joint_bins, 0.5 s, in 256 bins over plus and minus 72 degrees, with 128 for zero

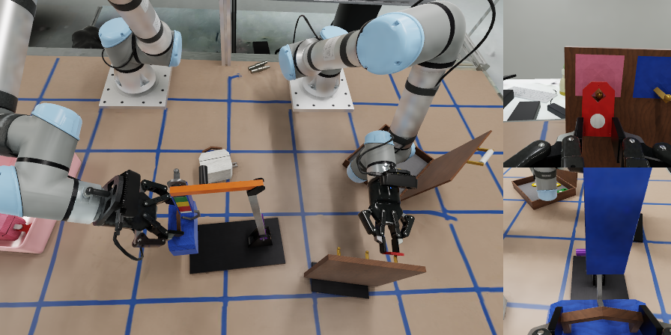R joints 83 -64 87 -100 -40 -108, 644 -108 223, -7 77 -63, 100 8 -1, 71. L joints -66 -137 -117 68 59 2, 711 392 176, 99 -14 -9, -14 -99 0, 29. Camera 866 12 838, -50 7 -86, 3 100 6

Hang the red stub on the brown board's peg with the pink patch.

129 131 131 121 128 130 90 127 127 131 127 129 128 0
